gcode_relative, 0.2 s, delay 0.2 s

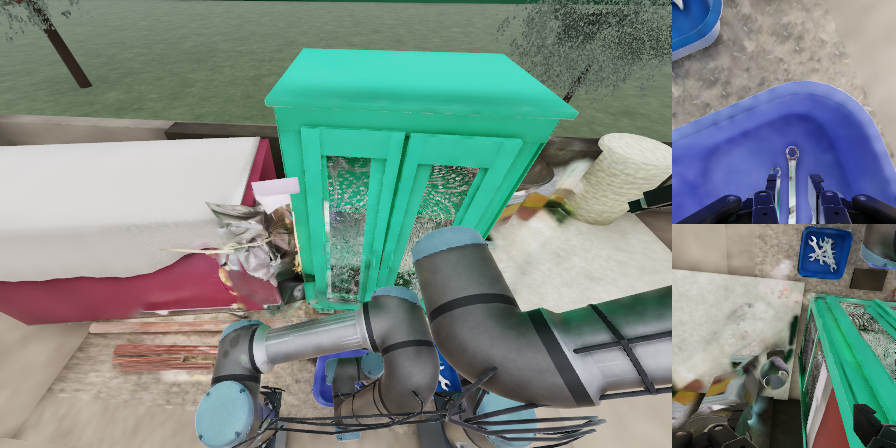R 267 -529 996, 49 -1 -87, -1 100 -2, 88. L 160 -62 94, -1 -1 -100, -87 49 0, 30. Camera -83 63 1327, 68 0 -73, 0 -100 0

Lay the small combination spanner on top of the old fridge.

T1 G91 G1 X0.0 Y0.0 Z0.0 A0.0 B0.0 C0.0 S87.6
T2 G91 G1 X-0.6 Y-1.3 Z-16.9 A0.0 B0.0 C0.0 S30.0
